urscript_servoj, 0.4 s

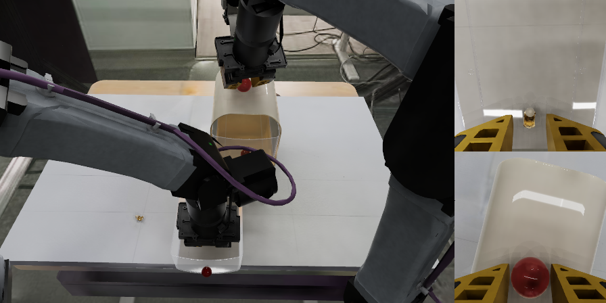R joints 31 99 99 -67 8 17, 353 -86 230, 41 8 -91, 21 -98 1, 27. L joints -66 108 66 -45 -8 -66, 156 -29 22, 15 1 -99, 0 -100 -1, 21. Camera -127 -63 559, 68 1 -73, 2 -100 0
servoj([0.5400, 1.7230, 1.7305, -1.1730, 0.1379, 0.2920]) # right
rq_move(182) # right
servoj([-1.1577, 1.8870, 1.1551, -0.7866, -0.1425, -1.1513]) # left
rq_move(198) # left

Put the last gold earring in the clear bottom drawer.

servoj([0.5446, 1.7241, 1.7215, -1.1688, 0.1407, 0.3022]) # right
rq_move(255) # right
servoj([-1.1593, 1.8740, 1.1790, -0.8300, -0.1444, -1.1890]) # left
rq_move(186) # left
